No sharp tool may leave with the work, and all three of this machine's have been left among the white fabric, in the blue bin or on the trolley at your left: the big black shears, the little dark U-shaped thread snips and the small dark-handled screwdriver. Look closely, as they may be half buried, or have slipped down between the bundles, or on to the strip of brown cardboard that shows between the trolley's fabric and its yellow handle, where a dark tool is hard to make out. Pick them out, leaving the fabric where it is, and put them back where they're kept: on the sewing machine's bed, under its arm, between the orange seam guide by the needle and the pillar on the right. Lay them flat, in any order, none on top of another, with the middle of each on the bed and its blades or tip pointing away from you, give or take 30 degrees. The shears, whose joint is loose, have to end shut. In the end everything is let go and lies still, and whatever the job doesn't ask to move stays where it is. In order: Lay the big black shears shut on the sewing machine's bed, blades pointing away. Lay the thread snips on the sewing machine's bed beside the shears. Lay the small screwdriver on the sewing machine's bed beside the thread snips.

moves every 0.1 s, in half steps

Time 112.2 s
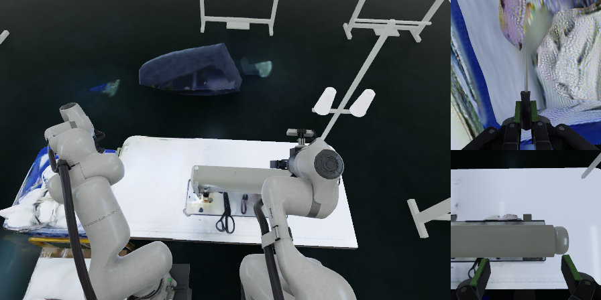C557 R563702365498587549600501502090e552659215 L341796418508597478405514526014e397686339

L526342418494504492490
L527372428495504491490
L528408439495504491490
L527448450495506491490
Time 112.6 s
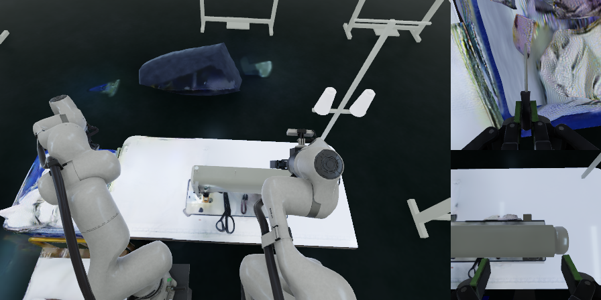C557 R563702365498587549600501502090e552659215 L341781413508597478404514525014e399674335

L526474459495506491490
L522482464497506493490
L521480468497506493490
L517476473498506494490
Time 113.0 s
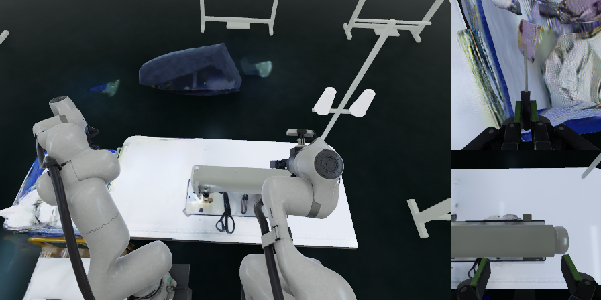C557 R563702365498587549600501502090e552659215 L342781411509597477405515526014e399672334

L513478482499504496490
L511486488
L506496495
L504504499
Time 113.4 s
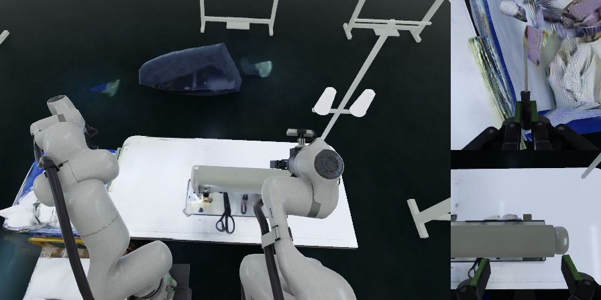C557 R563702365498587549600501502090e552659215 L344777408511596476406517528014e400669332

L500506503
L497506505
L495504507
L495504507
L495504507
L495504507
L495504507
L495504507
L501500507e501504504
L516486513500504503490e512492503
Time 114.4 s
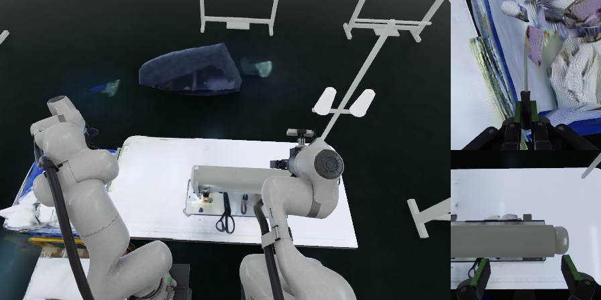C557 R563702365498587549600501502090e552659215 L345778408511596476406518528014e401668331

L541464519501512504490e532474498
L573436521501520507490e554452490
L606406517499526508490e579424477
L638380502499534511490e601400457
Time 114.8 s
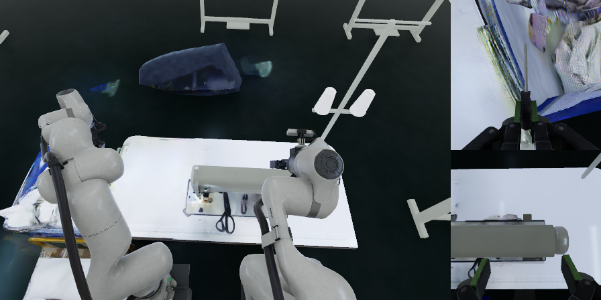C557 R563702365498587549600501502090e552659215 L354771414506597477408515537014e407664331

L661362481497538512490e618382433
L680352456497542512490e624370406
L695350431500546510490e622368374
L704356403501550507490e613370343
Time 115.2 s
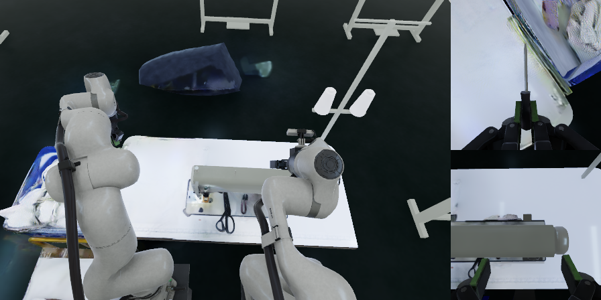C557 R563702365498587549600501502090e552659215 L377753417496597477416509554014e421652325

L709368377503552503490e597380314
L643412388501538502490e561414349
L642428371503540497490e540426332
L645442355503546495490e516440315
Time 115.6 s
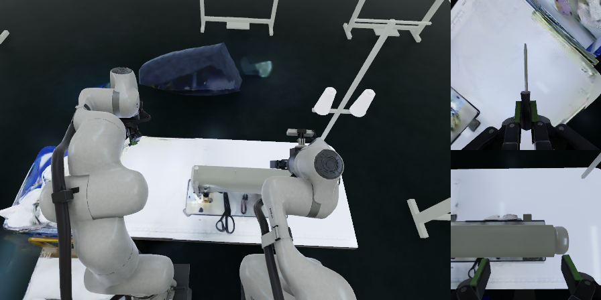C557 R563702365498587549600501502090e552659215 L408734405488597480433507574014e433637302

L668448332504554492490e496450290
L680458312507560489490e466466271
L628474349507544489490e457482319
L615492336506548485490e427500323
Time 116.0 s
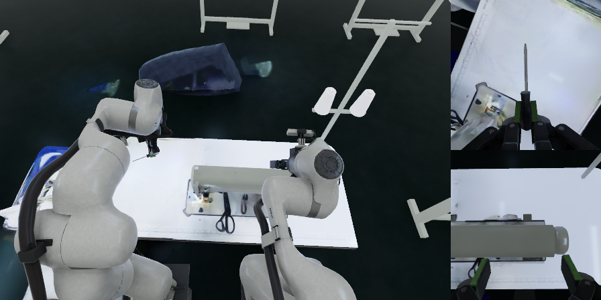C557 R563702365498587549600501502090e552659215 L432727385485598486455506589014e432632279

L609512328503552482490e398520331
L620530311501562479490e369538336
L627544301501568476490e343558349
L619554300502570473490e325576368
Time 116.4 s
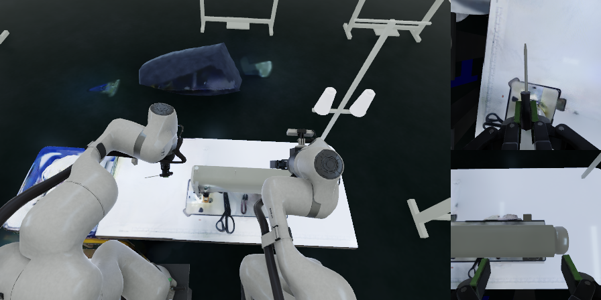C557 R563702365498587549600501502090e552659215 L450730362488599488483510598014e419635260

L605562305500568472490e317592396
L591566317500566472490e318602423
L580566334499560473490e326608449
L569562353497556474490e344606471
